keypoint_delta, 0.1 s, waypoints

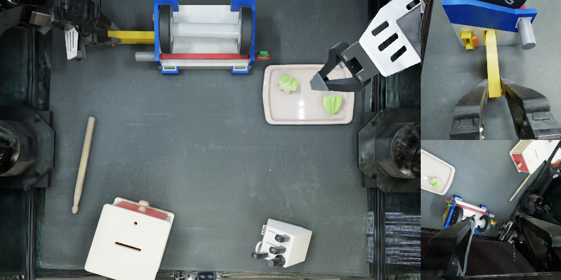R 161 431 99, -37 89 -28, -73 -46 -51, 56. L -216 806 273, 75 67 1, 1 -1 -100, 17. Camera 854, 1 100 3, 100 -1 0

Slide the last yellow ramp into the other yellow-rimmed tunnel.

R500500500504502502497498497 L529500499498502516499501487
